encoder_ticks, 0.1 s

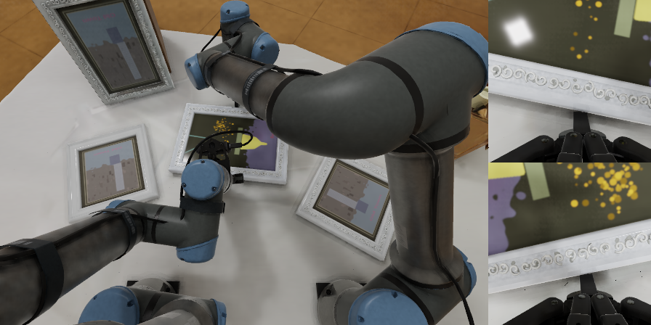R joints -57 -131 -77 -70 96 -129, 634 38 33, -17 1 -99, 32 95 -4, 0. L joints -97 -90 -153 -6 90 -13, 346 72 32, 35 -4 -93, 8 -99 7, 0. Camera 72 0 745, 43 2 -91, 1 -100 -1
1402,562,1168,1252,3141,576,0,939,1019,308,1982,3077,1895,0

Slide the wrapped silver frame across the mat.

1451,570,1158,1244,3135,506,0,848,1032,305,1972,3155,1697,0
